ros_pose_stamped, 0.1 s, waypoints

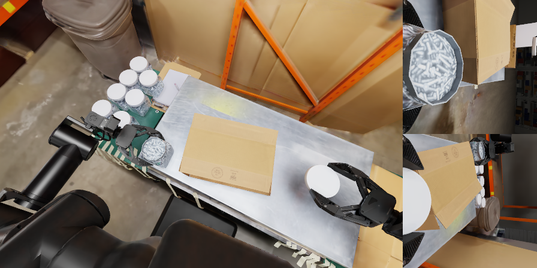R 365 -216 363, 25 88 -41, 96 -26 3, 90. L 238 260 218, 5 -91 -41, -100 -6 0, 92. Camera 158 49 914, 30 15 -94, 45 -89 0
right_pose: {position: {x: 0.3649, y: -0.2160, z: 0.3634}, orientation: {x: -0.662, y: -0.515, z: -0.440, w: 0.321}}
right_gripper: {position: 0.0900}
left_pose: {position: {x: 0.2377, y: 0.2599, z: 0.2184}, orientation: {x: 0.611, y: -0.576, z: 0.393, w: 0.374}}
left_gripper: {position: 0.0915}

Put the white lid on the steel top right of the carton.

right_pose: {position: {x: 0.3554, y: -0.2536, z: 0.3362}, orientation: {x: -0.687, y: -0.487, z: -0.441, w: 0.310}}
right_gripper: {position: 0.0497}
left_pose: {position: {x: 0.2379, y: 0.2569, z: 0.2170}, orientation: {x: 0.610, y: -0.575, z: 0.394, w: 0.377}}
left_gripper: {position: 0.0566}
